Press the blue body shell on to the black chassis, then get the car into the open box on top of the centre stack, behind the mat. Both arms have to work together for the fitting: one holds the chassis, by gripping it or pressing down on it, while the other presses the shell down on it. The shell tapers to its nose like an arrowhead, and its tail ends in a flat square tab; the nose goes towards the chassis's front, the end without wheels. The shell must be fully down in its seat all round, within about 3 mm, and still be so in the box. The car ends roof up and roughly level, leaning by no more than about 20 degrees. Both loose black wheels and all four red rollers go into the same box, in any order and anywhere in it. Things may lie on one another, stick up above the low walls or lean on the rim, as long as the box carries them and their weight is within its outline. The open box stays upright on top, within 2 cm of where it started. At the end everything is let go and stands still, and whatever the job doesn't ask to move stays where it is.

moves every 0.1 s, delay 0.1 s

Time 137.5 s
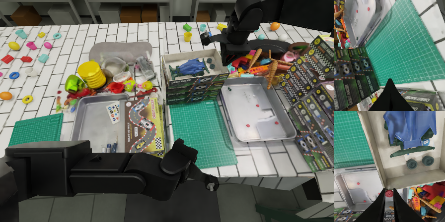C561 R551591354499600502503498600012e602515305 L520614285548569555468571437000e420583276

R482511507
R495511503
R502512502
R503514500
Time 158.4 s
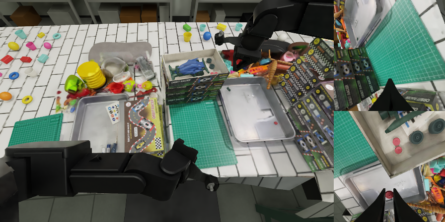C561 R560593350496600499527503596012e611515299 L520614285548569555468571437000e420583276

R480487519503490498500
R480492518502486497500
R478503521503488497500
R480508519503491499500
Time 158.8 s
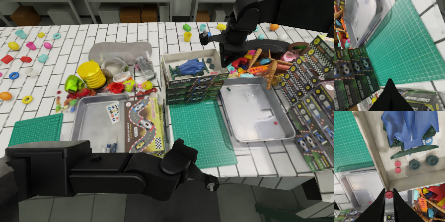C561 R548593355498600498504502600012e600515306 L520614285548569555468571437000e420583276

R493507514502496499500
R502512509
R504512507
R503511506
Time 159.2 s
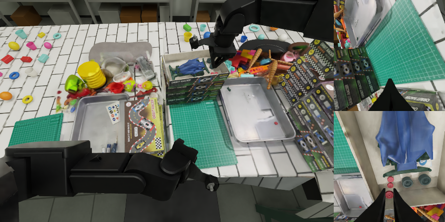C561 R545597357499600499499501600012e593517309 L520614285548569555468571437000e420583276

R502508506
R502505507
R502503507
R502503507
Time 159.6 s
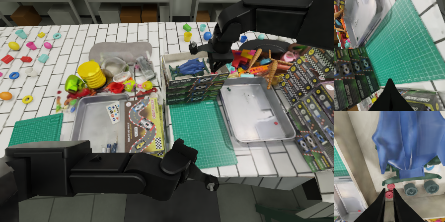C561 R545602357499600499500501600012e592520310 L520614285548569555468571437000e420583276

R502503507
R503503506
R503501506
R503498506
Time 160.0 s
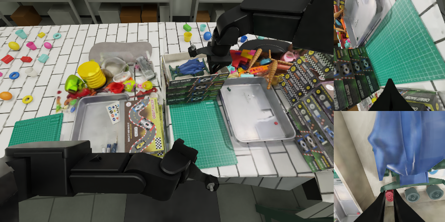C561 R545605357499600499500501600012e592522310 L520614285548569555468571437000e420583276

R502496507
R502496507
R502495507
R502495507
R501495506
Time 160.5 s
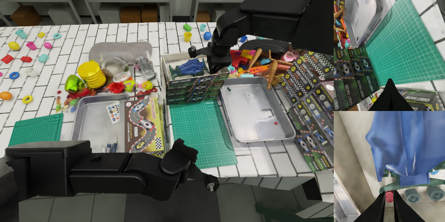C561 R545605357499600499500501600012e591522310 L520614285548569555468571437000e420583276

R501496504
R500497502
R500497502
R500498502
R500498502
R500498501
R499498501
R499498501
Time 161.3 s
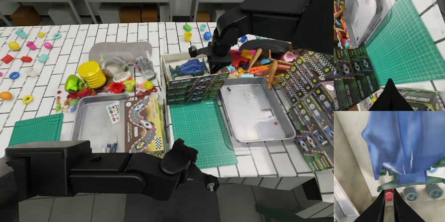C561 R546605358500600500500500600012e591522310 L520614285548569555468571437000e420583276

hold
hold
hold
R499498500500500500518
R499497500500500500518
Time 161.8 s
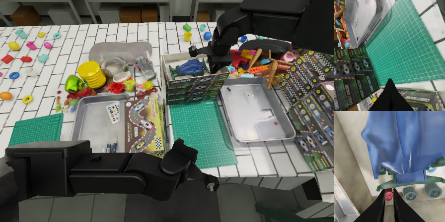C561 R546605358500600500500500600014e591522310 L520614285548569555468571437000e420583276

R499491500500500500511
R499487499
R502470497
R503456494
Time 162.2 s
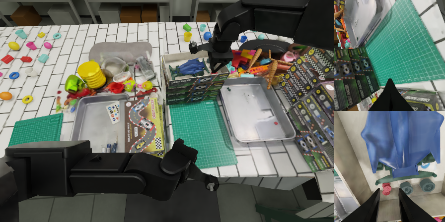C561 R546601358500600499501501600028e592519310 L520614285548569555468571437000e420583276

R519466490501499499500
R530484483501499498500
R534498475498498497500
R533506473498498497500
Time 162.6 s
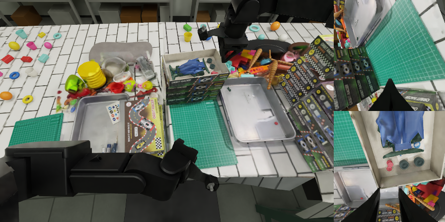C561 R553588356502600502501498600028e600511306 L520614285548569555468571437000e420583276

R532512474498498497500
R534516473498498496500
R522513481498499497500
R519518479497498498500
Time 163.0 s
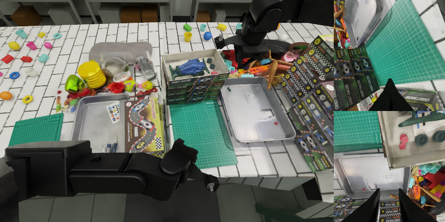C561 R565590350507600502500498600028e610511300 L520614285548569555468571437000e420583276

R523522477498498497500
R531526473497499496500
R523520478496500498500
R520519479497499498500
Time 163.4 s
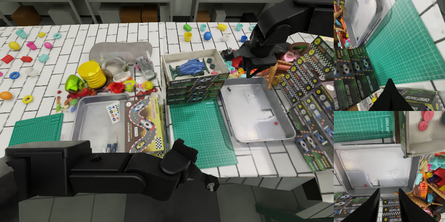C561 R573596344510599502498498600028e615514296 L520614285548569555468571437000e420583276

R524521479498498497500
R531526472497499497500
R522519478497500497500
R519517478497500498500
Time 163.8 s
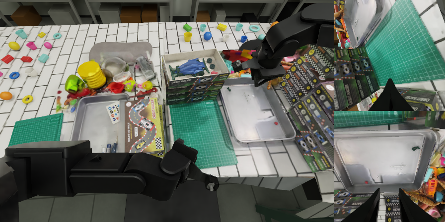C561 R582602340514599502497498600028e620516291 L520614285548569555468571437000e420583276

R523520479498498498500
R530525473497499497500
R522518477497500497500
R519517478497499498500
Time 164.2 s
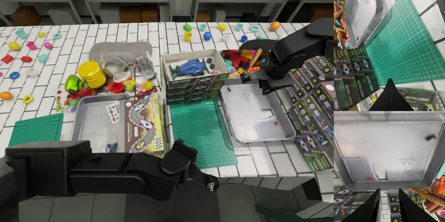C561 R592608334518598501496499600028e624519287 L520614285548569555468571437000e420583276

R523519478498498497500
R531525472497500496500
R521519477497500498500
R519517477497500498500
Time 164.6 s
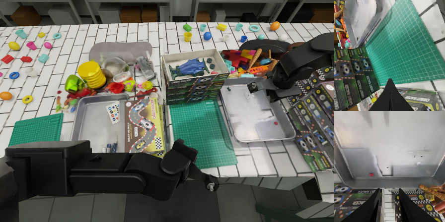C561 R599614330521598502495499600028e627520283 L520614285548569555468571437000e420583276

R524519478498499497500
R531524471497499497500
R522518475496500497500
R518520479497501498500
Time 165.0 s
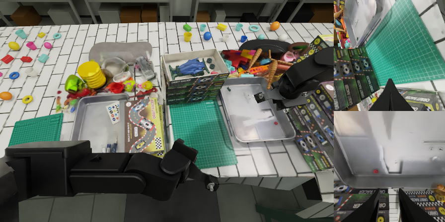C561 R608620325524597502493499600028e629522280 L520614285548569555468571437000e420583276

R518526482498500498500
R524530477496500496500
R522523480497501497500
R514519488498502498500
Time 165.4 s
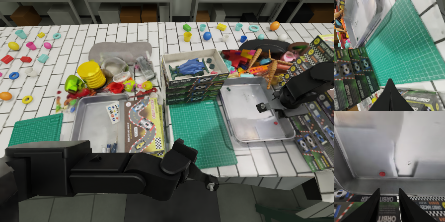C561 R613629320526597502491500600028e630526279 L520614285548569555468571437000e420583276

R510519490
R509521490
R503519491
R503516493
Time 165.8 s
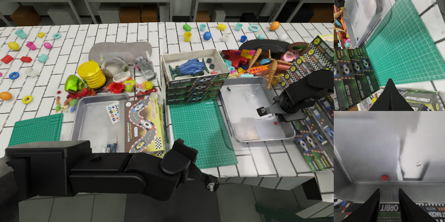C561 R615633320526596501493500600028e629528279 L520614285548569555468571437000e420583276

R504514492
R505513491
R504513491
R504513492
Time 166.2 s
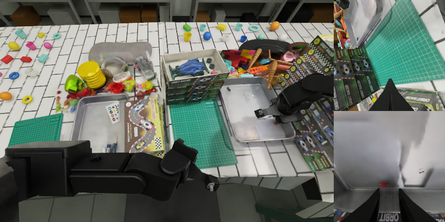C561 R615637320526596501493500600028e628530280 L520614285548569555468571437000e420583276

R503512492
R503509491
R503506492
R503505492
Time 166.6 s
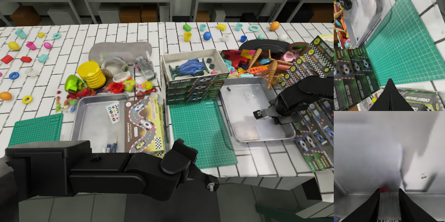C561 R615639320526596501493501600028e627532281 L520614285548569555468571437000e420583276

R504505492
R503505492
R503504494
R502502496
R502502497
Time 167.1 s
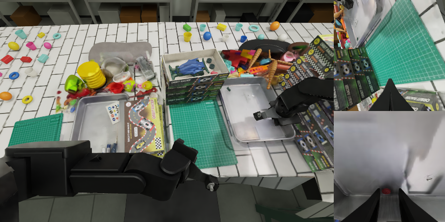C561 R615639319527596500493502600028e627532281 L520614285548569555468571437000e420583276

R502502497
R502502497
R502502497
R502499496
R503497495
R502500494
R502502495
R502502494
R502502494
R502502494
R502502494
R502502494
R502502494
R502502494
R502502494
R502498494
R502493494
R501496495
R499498498
R495501501
R496503501
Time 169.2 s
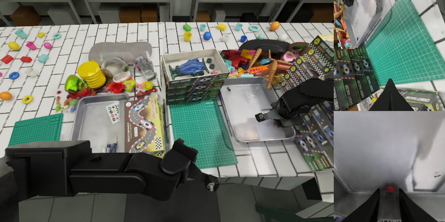C561 R617639317528596500493502600028e627532280 L520614285548569555468571437000e420583276

R497502500
R497502500
R497502499
R497502499
R497502499
R497502500
R497502499
R497502499
R496497501
R496493502
R496493502
R495494504
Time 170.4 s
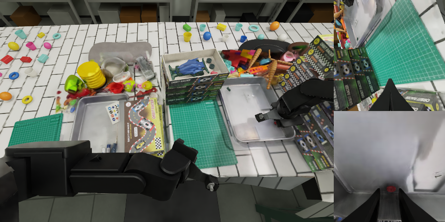C561 R617639317528596499493503600028e627532280 L520614285548569555468571437000e420583276

R494495503
R494495503
R495495503
R494495503
R495496503
R496496504
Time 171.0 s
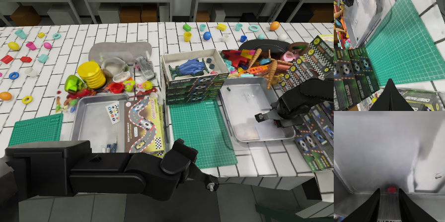C561 R616639317528596499493503600028e627532280 L520614285548569555468571437000e420583276

R499497503
R500498501
hold
hold
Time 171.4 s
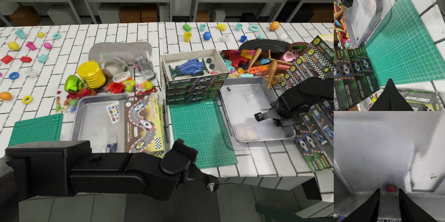C561 R615639317527596499493503600028e628531280 L520614285548569555468571437000e420583276

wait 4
R500500501
R501501502
R501504502
R502507502
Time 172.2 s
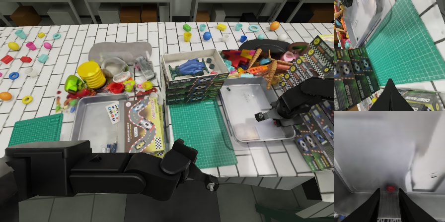C561 R616639317527596499493503600028e628531280 L520614285548569555468571437000e420583276

R502507501
R504505501
R502504500
R501504501
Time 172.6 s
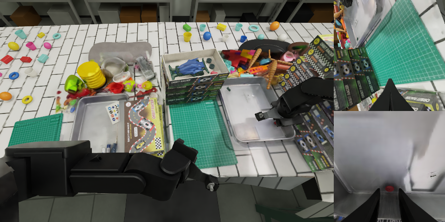C561 R616639317526597500494502600028e628531280 L520614285548569555468571437000e420583276

R501505500
R501504501
R502504499
R501503498
R501502498
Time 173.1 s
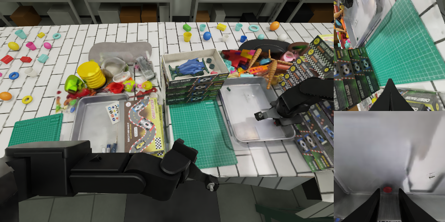C561 R616639318527596500493502600028e627532281 L520614285548569555468571437000e420583276

hold
hold
R500501499500499500479
R500501499500499500479
R500501497499500500492
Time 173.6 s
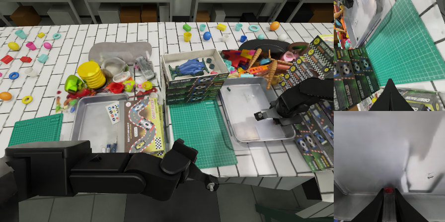C561 R616639319527596501493501600012e627532281 L520614285548569555468571437000e420583276

R500501497
R500501498
R500501498
R501501498500500500504
R501501498
R500501497
R500501497
R501501497
R500501497
R500501497
R501501497
R500487497
R500473497
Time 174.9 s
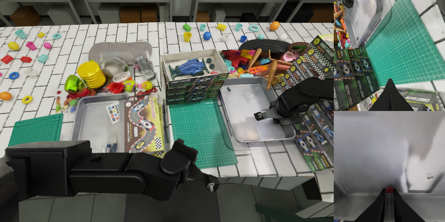C561 R616639318528596500493502600012e627531280 L520614285548569555468571437000e420583276

R494461503
R491455513503500502500
R474459521503500505500
R464462525503501506500
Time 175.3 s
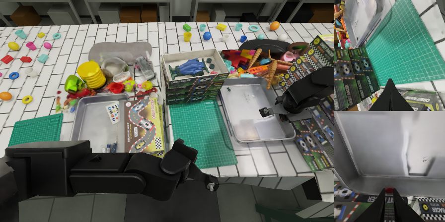C561 R615628317528596497494505600012e630525279 L520614285548569555468571437000e420583276

R459463530504500506500
R452464533504498507500
R450464533503498507500
R453463532503499507500
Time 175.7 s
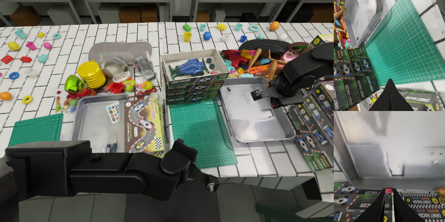C561 R600616326521598497496504600012e627521283 L520614285548569555468571437000e420583276

R455463533504500506500
R458463533504501505500
R459464534503501505500
R460463535503502505500
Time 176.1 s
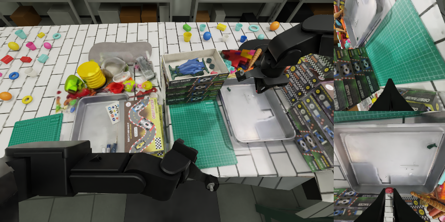C561 R582604335513599497496504600012e620517291 L520614285548569555468571437000e420583276

R466467532504502505500
R471472527504502505500
R474475523503502504500
R472479525503501503500
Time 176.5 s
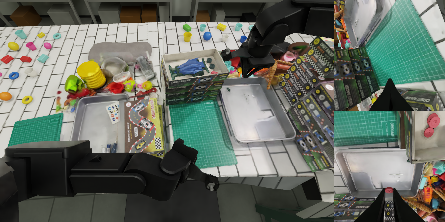C561 R569595344507600497498503600012e612513298 L520614285548569555468571437000e420583276

R468482527503501504500
R468484526502502503500
R471496524502502503500
R475505524503502503500
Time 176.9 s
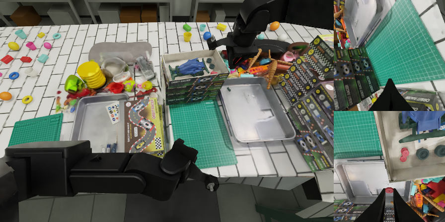C561 R557592352503600497499503600012e603513304 L520614285548569555468571437000e420583276

R480509520502502502500
R489509511
R496509507
R500509506
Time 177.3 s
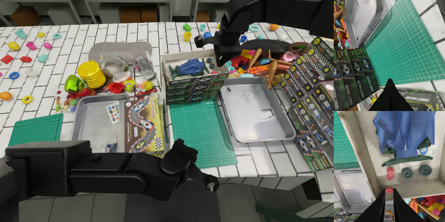C561 R550596358501600499500501600012e595516309 L520614285548569555468571437000e420583276

R500511504
R498509502
R498505503
R498503504
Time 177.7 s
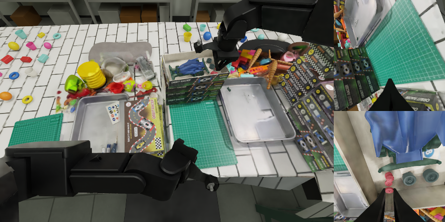C561 R550602358501600499500501600012e594519309 L520614285548569555468571437000e420583276

R498503504
R498503504
R499503504
R499501504
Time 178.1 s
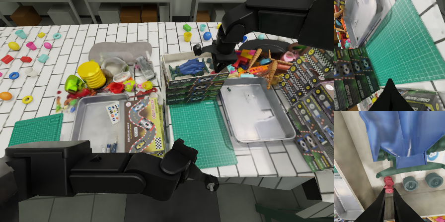C561 R550604358501600499500501600012e593520309 L520614285548569555468571437000e420583276

R499499503
R498497503
R498496504
R498496503
R498496503
R498496503
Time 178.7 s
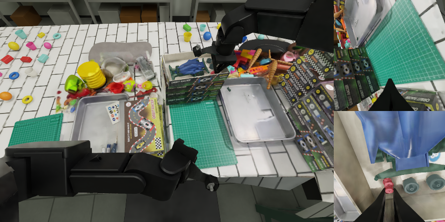C561 R550605358501600499501501600012e592521310 L520614285548569555468571437000e420583276

R499497502
R499497502
R499498501
R500498501
hold
R500498501501500501519
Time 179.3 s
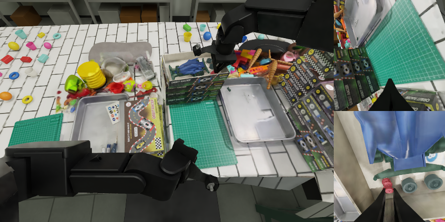C561 R549605359500600499501501600012e592521309 L520614285548569555468571437000e420583276

R500497500501500501519
R501489499500500500512
R500481498
R500460500
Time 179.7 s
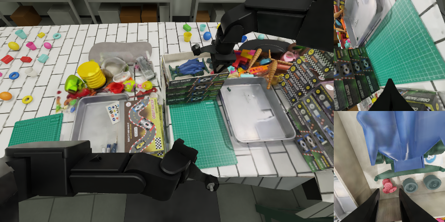C561 R549603358500600500501500600029e593520309 L520614285548569555468571437000e420583276

R503445501
R503440503
R502445501
R502470498
